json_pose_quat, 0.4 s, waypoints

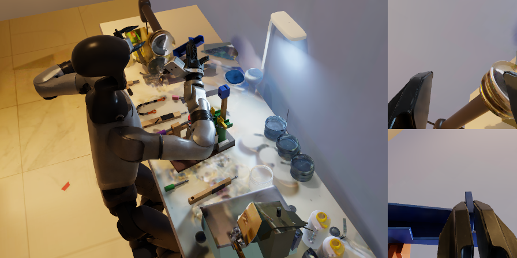R 278 163 322, 24 86 45, 45 -51 73, 5. L 153 349 262, 94 34 5, 21 -44 -87, 51. Camera -43 -771 1028, 22 63 -75, 94 -33 0
{"right": {"position": [0.278, 0.163, 0.322], "rotation": [0.143, -0.222, -0.475, -0.839], "gripper": 0.005}, "left": {"position": [0.153, 0.349, 0.262], "rotation": [0.469, -0.644, 0.243, -0.553], "gripper": 0.051}}

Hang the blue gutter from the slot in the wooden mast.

{"right": {"position": [0.279, 0.160, 0.326], "rotation": [0.143, -0.224, -0.468, -0.843], "gripper": 0.000}, "left": {"position": [0.153, 0.346, 0.262], "rotation": [0.464, -0.645, 0.246, -0.555]}}
